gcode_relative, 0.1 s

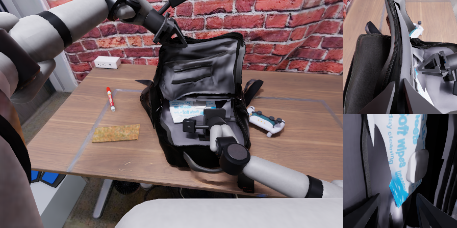R 516 -79 81, 90 6 -44, 44 2 90, 43. L 605 21 320, -2 -81 -59, -100 4 -3, 10. Base. Camera 64 61 548, 70 0 -71, 0 -100 0

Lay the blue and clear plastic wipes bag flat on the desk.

T1 G91 G1 X0.8 Y-2.6 Z0.2 A0.1 B0.1 C1.1 S44.2
T2 G91 G1 X0.0 Y0.0 Z0.0 A0.0 B0.0 C0.0 S7.4
